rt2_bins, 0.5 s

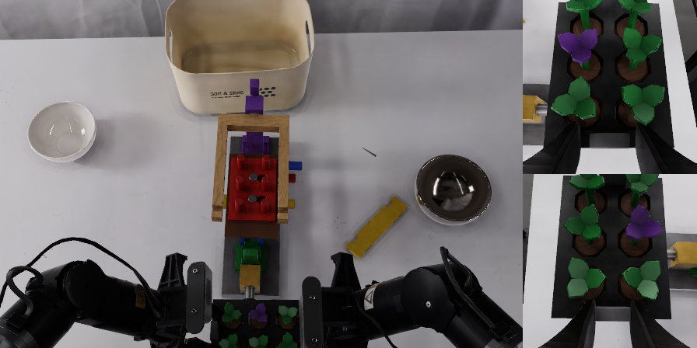R 175 -71 169, 3 54 -84, 100 -4 1, 24. L 181 53 162, -2 -62 -78, -100 4 0, 38. Camera -3 -4 968, 45 -1 -89, -3 -100 0

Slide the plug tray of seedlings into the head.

0 128 128 128 128 128 128 255 128 128 128 128 127 128 170
